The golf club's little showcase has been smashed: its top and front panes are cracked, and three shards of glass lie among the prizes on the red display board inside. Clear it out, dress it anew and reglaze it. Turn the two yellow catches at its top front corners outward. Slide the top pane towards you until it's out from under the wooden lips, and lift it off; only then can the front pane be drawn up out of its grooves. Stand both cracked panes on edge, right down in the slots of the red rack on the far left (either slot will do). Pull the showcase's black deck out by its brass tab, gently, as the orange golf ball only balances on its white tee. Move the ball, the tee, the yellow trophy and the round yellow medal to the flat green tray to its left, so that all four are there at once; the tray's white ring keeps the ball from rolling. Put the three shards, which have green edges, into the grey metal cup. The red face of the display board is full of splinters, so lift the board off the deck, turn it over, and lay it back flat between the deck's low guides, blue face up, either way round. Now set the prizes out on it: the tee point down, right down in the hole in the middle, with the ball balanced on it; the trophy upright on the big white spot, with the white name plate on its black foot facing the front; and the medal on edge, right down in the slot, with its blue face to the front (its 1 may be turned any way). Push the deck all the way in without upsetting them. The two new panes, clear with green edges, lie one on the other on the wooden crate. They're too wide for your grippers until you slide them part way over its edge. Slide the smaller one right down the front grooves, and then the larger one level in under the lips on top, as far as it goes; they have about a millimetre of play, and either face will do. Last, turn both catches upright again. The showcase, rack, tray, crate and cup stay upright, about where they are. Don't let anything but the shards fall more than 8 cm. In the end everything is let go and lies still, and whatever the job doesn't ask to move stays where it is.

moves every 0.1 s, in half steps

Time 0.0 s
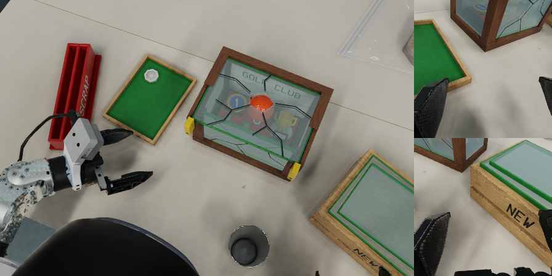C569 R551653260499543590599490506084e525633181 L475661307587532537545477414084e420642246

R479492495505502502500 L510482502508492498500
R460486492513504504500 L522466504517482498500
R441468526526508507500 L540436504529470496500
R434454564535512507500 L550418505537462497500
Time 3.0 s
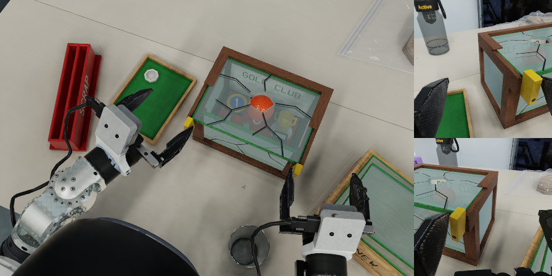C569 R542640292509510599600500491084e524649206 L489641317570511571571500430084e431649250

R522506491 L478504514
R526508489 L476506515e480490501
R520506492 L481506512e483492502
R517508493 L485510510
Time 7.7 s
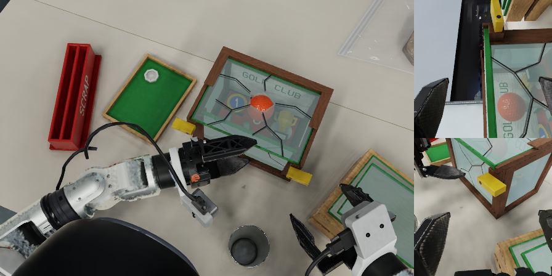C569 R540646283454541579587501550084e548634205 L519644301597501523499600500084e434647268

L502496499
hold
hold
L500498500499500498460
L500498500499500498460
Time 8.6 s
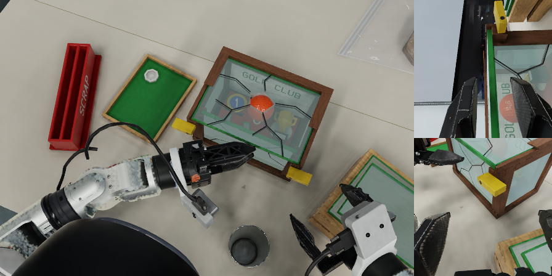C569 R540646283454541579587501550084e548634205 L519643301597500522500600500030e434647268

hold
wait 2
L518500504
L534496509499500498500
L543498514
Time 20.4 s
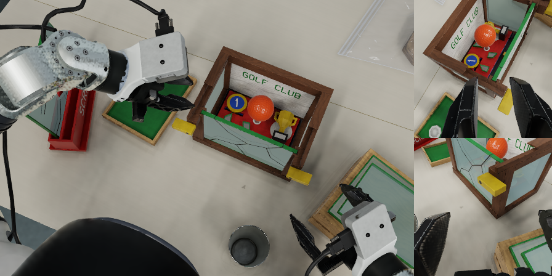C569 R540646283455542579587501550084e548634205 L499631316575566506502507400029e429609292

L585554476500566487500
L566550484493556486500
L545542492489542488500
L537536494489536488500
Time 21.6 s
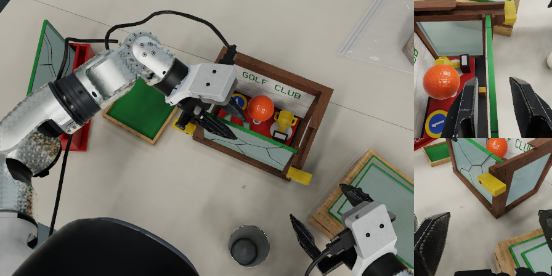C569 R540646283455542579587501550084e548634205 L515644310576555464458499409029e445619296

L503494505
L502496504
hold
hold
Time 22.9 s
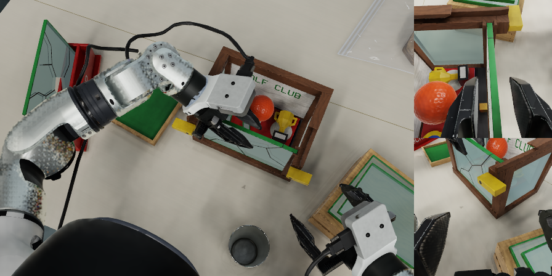C569 R540646283455542579587501550084e548634205 L521647307576554464457500410029e449621296

L500504500
L498504501
L497504499
hold
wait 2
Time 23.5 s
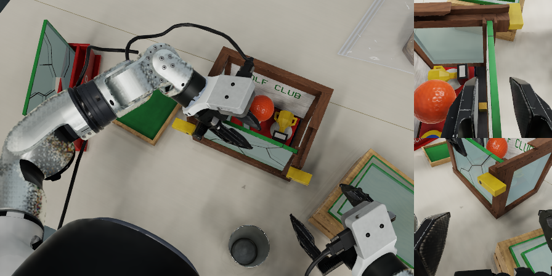C569 R540646283455542579587501550084e548634205 L521647307576554464457499409029e449621296

hold
L500500500501500502471
L500500500500500500471
L501500502500500500484
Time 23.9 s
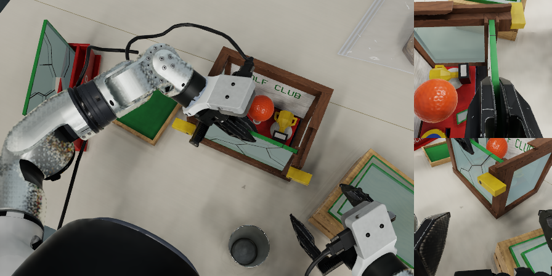C569 R540646283455542579587501550084e548634205 L521648307576555465458500409006e449621296

L500498500500502500495
L500498500500502500495
L500498500500500500495
L502484499
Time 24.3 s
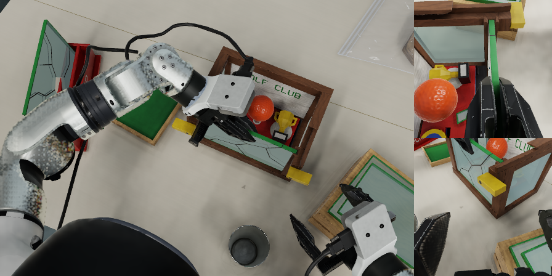C569 R540646283455542579587501550084e548634205 L521648307576555465458499409006e449621296

L502472499
L500452500
L500436500
L500426500
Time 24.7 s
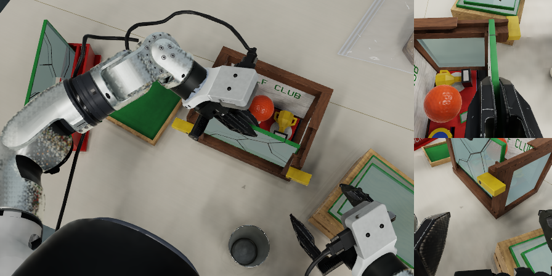C569 R540646283455542579587501550084e548634205 L521641307575556465458499409006e449617297

L500424500
L500424500
L502424499
L502428499
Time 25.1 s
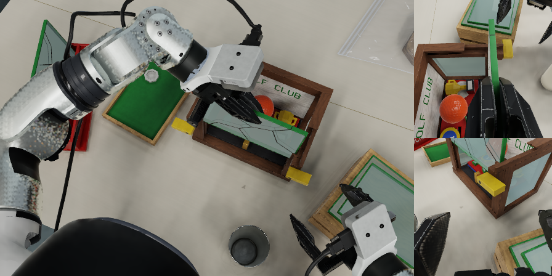C569 R540646283455542579587501550084e548634205 L521629307575556465458500409006e450611298

L500432500
L498442501
L500448500
L482462521497486499495
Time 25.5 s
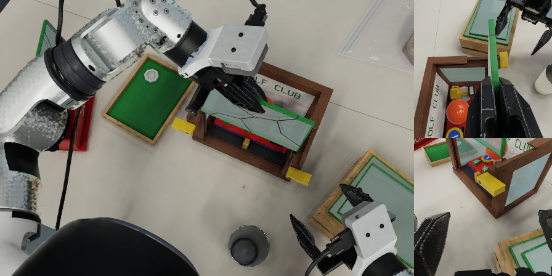C569 R540646283455542579587501550084e548634205 L520620308575556465458499409006e450605298

L463470542498472501495
L433470571499450503495
L421466582499440503495
L409466593499430503495
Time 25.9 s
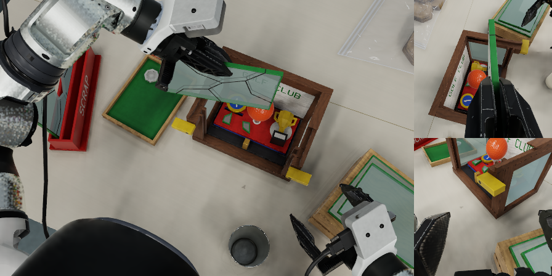C569 R540646283455542579587501550084e548634205 L508616321580559489488498401006e442602297

L407468594499430503495
L402472594503426494495
L401476595507422487495
L391480589511418483495
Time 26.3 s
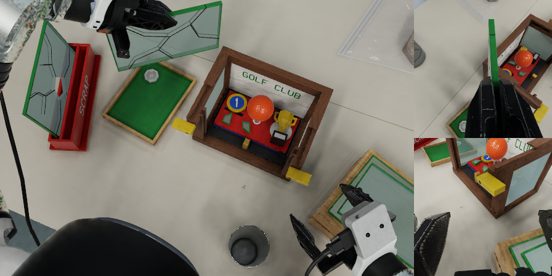C569 R540646283455542579587501550084e548634205 L489613338576558528535500406006e432602293

L394478574514422479495
L385486551516422483495e457550473
L378490534514420488495e467558476
L381504510515418494495
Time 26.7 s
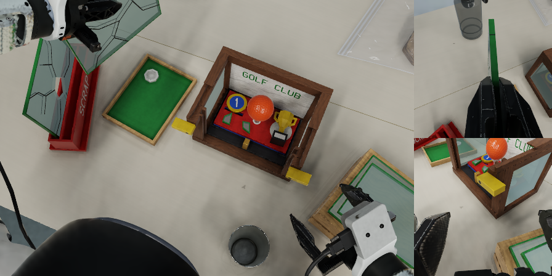C569 R540646283455542579587501550084e548634205 L468618348555553565576500435006e425612288

L383530491511416503495
L398564470506420511495
L408574462504424516495
L443562464503442510495
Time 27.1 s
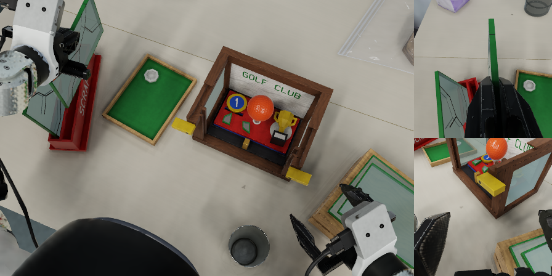C569 R540646283455542579587501550084e548634205 L451632343515556582597507477006e425627283

L457544475505454506495e474530455
L476524483505470504495e474508468
L483518489503482505495
L492502497504490503495
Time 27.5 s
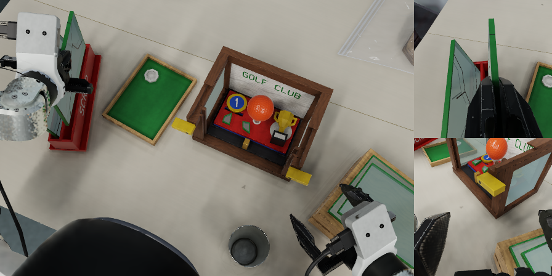C569 R540646283455542579587501550084e548634205 L447637340500555583599509493006e422631278

L493502499502494504495
L494502501
L496500500
L496500500
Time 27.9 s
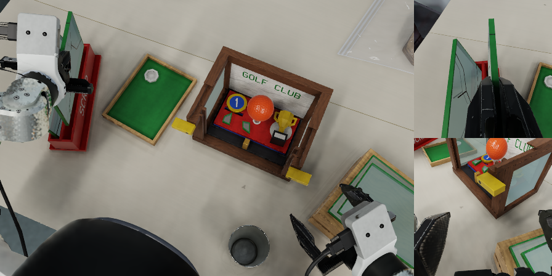C569 R540646283455542579587501550084e548634205 L446637340499555584599510495006e422631278

L496500500
hold
hold
hold
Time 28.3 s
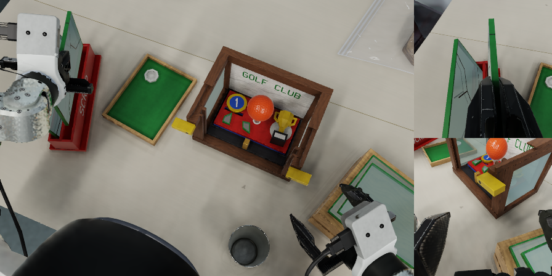C569 R540646283455542579587501550084e548634205 L446637340498555584599510495006e422631277

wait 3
L498504496497500499495
L496510493
L499520494
L501524497
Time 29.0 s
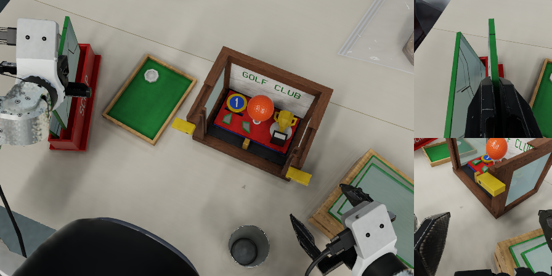C569 R540646283455542579587501550084e548634205 L445640339497556583599511496006e421632276

L500530500e499516485
L498532501e501516484
L501524502
L503520501
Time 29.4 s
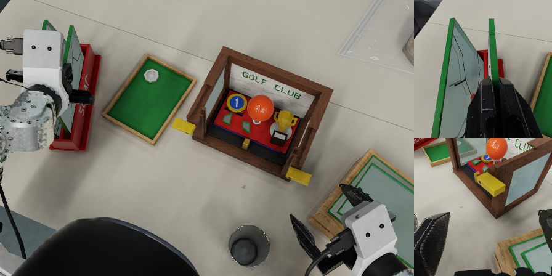C569 R540646283455542579587501550084e548634205 L445645339498556583599511496006e421635273

L503518501
L503520501
L503520501
L502514499
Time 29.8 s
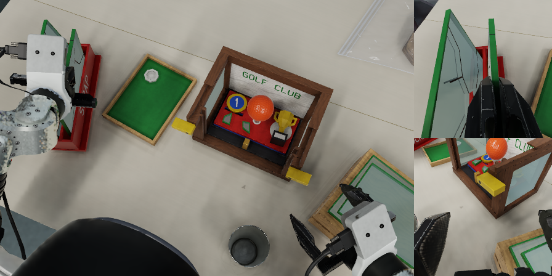C569 R540646283455542579587501550084e548634205 L445648339498556583599511496006e422636272

L502512499
L502514499
L502514499
L502510499
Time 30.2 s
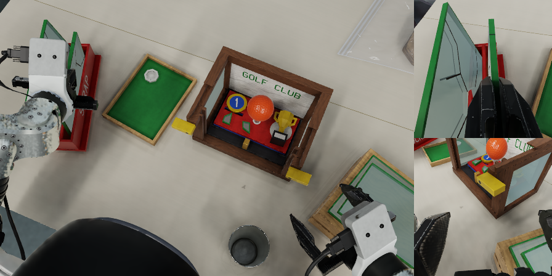C569 R540646283455542579587501550084e548634205 L445649339498555583599511496006e422637271

L502506499
L502506499
L501506497
L501506497
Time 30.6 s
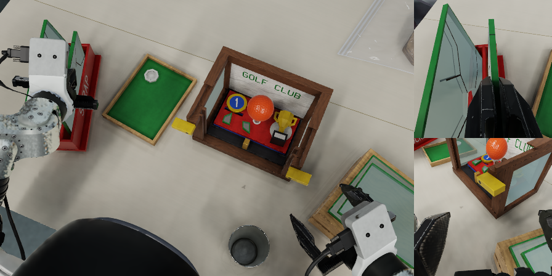C569 R540646283455542579587501550084e548634205 L445649339498555584599511496006e422637271

L501506497
L501506497
L501506497
L501506497
L501506497
L501504497
L501504497
L502504499
L502504499
L502504499
L502504499
L502504499
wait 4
L500488491497500499523
L501474484497500499523
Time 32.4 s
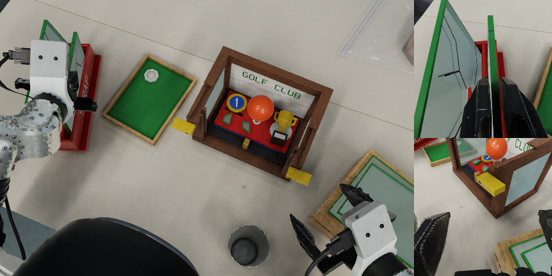C569 R540646283455542579587501550084e548634205 L445650338497557582599511496018e422637271

L501454481501500497517
L502440483506500499500
L514442470507516492500
L526450455509530482500
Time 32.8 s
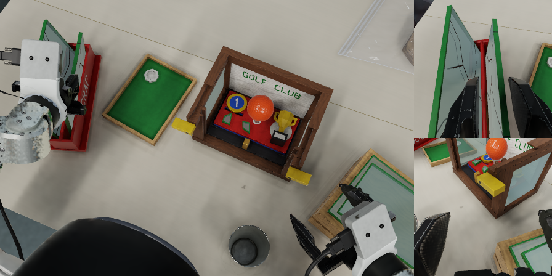C569 R540646283455542579587501550084e548634205 L446644333502558581599508492027e420636270

L556470439508548476500
L583486434509560475500e483510450
L602516440510560484500e503526458
L604534452511550492500
